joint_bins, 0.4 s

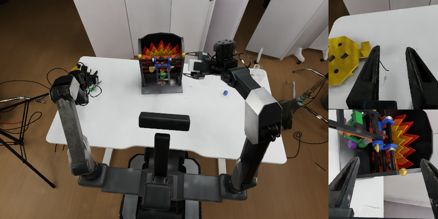R joints 22 110 -98 18 34 -68, 403 -70 315, 47 77 -43, 70 -3 72, 75. L joints 17 139 -53 -67 -16 12, 536 451 64, 96 1 -30, -3 -99 -12, 32. Camera -163 -15 902, 50 3 -87, 8 -100 1

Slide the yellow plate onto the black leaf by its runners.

121 126 141 107 141 154 206 133 137 116 134 137 111 84
